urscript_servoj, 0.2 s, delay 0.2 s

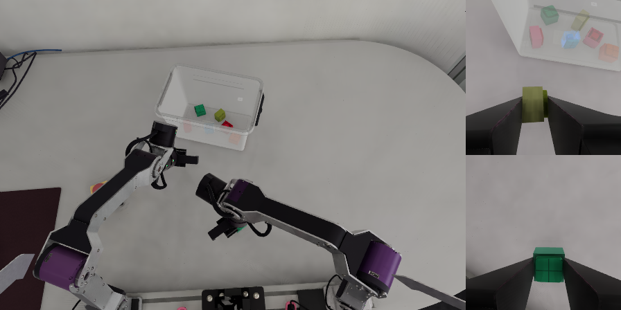R joints 54 103 75 -59 0 22, 195 -23 101, 2 2 -100, 55 -84 -1, 31. L joints -22 104 66 -24 -6 -11, 405 150 96, 50 -8 -86, -15 -99 0, 22. Camera 18 -15 923, 41 0 -91, -5 -100 -2
servoj([0.9500, 1.7957, 1.3012, -1.0231, 0.0072, 0.3855]) # right
rq_move(166) # right
servoj([-0.3835, 1.8099, 1.1579, -0.4110, -0.1062, -0.1968]) # left
rq_move(192) # left

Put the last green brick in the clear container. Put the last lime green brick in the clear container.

servoj([0.8287, 1.7915, 1.5114, -1.1121, 0.0128, 0.2311]) # right
rq_move(237) # right
servoj([-0.3591, 1.7436, 1.2574, -0.5233, -0.0497, -0.1375]) # left
rq_move(240) # left
